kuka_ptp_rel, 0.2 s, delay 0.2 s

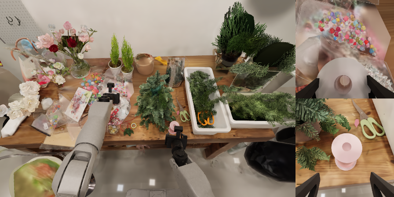R joints 19 -5 21 94 -15 -18 -27, 449 -94 102, 79 -7 -62, -9 -100 -1, 71. L joints 22 13 -11 -47 13 26 5, 736 304 82, 67 -5 -74, -7 -100 0, 58. Torso joints -151. Base. Head 0 57. Camera 159 58 949, 54 1 -84, 0 -100 -1

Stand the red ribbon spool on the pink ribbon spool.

R: PTP_REL {A1 0.04, A2 -0.08, A3 -0.23, A4 0.51, A5 -0.33, A6 0.00, A7 0.78}
R: GRIP(86.2)
L: PTP_REL {A1 -3.24, A2 1.18, A3 1.51, A4 -7.71, A5 1.58, A6 3.85, A7 0.72}
L: GRIP(17.6)
